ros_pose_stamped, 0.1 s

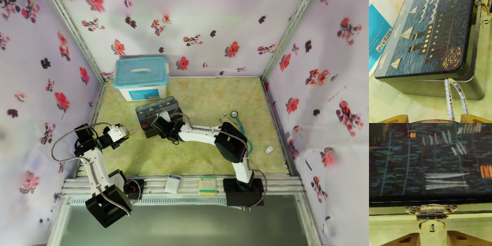R 301 99 85, 60 25 -76, 40 -92 1, 14. L 232 285 185, 69 -56 -46, -72 -54 -43, 29. Camera -165 -3 950, 50 -1 -87, -1 -100 0
right_pose: {position: {x: 0.3014, y: 0.0993, z: 0.0847}, orientation: {x: -0.918, y: -0.193, z: -0.340, w: 0.066}}
right_gripper: {position: 0.0135}
left_pose: {position: {x: 0.2322, y: 0.2845, z: 0.1849}, orientation: {x: 0.711, y: -0.476, z: 0.516, w: 0.046}}
left_gripper: {position: 0.0293}

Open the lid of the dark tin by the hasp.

right_pose: {position: {x: 0.3193, y: 0.1025, z: 0.1537}, orientation: {x: -0.869, y: -0.174, z: -0.455, w: 0.085}}
right_gripper: {position: 0.0120}
left_pose: {position: {x: 0.2322, y: 0.2846, z: 0.1850}, orientation: {x: 0.711, y: -0.476, z: 0.516, w: 0.046}}
left_gripper: {position: 0.0193}
